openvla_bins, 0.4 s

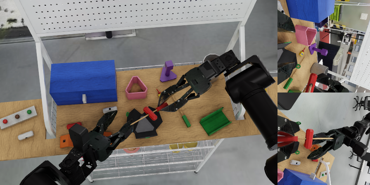R 76 45 938, -78 58 25, -55 -82 19, 11. L -48 79 970, 55 -59 59, 83 32 -46, 62. Camera 1100, 0 -43 -90

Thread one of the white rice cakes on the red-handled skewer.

128 128 128 128 128 128 0 106 119 146 78 102 113 167
